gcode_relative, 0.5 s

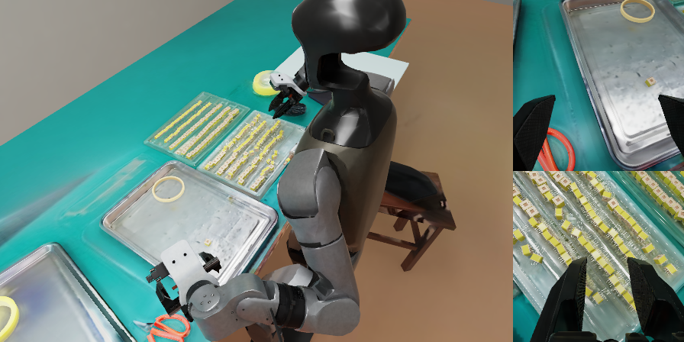R 271 -254 104, 46 50 -74, 78 -63 6, 31. L 165 277 132, 76 -31 -58, -34 -94 5, 82. Camera -101 438 714, 35 -57 -74, -85 -53 0

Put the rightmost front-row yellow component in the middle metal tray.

T1 G91 G1 X-18.1 Y21.2 Z-17.9 A-6.3 B4.1 C18.7 S29.9
